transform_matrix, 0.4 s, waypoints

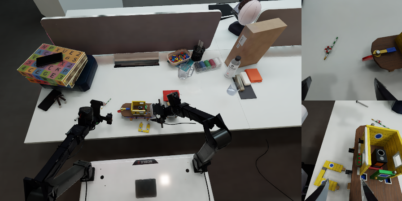R 282 -54 99, 5 85 -52, 99 1 12, 44. L 306 214 140, 72 -23 -66, -30 -95 -1, 87. Camera -124 -36 981, 50 -3 -87, -7 -100 -1
right matrix: -0.111 0.992 0.055 0.282 0.525 0.012 0.851 -0.054 0.844 0.123 -0.522 0.099; gripper: 0.044
left matrix: 0.623 -0.304 0.721 0.306 -0.204 -0.953 -0.226 0.214 0.756 -0.006 -0.655 0.140; gripper: 0.087

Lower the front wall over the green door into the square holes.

right matrix: -0.463 0.885 0.043 0.222 0.766 0.376 0.522 -0.038 0.445 0.275 -0.852 0.077; gripper: 0.070
left matrix: 0.624 -0.304 0.720 0.306 -0.203 -0.953 -0.226 0.214 0.755 -0.005 -0.656 0.140
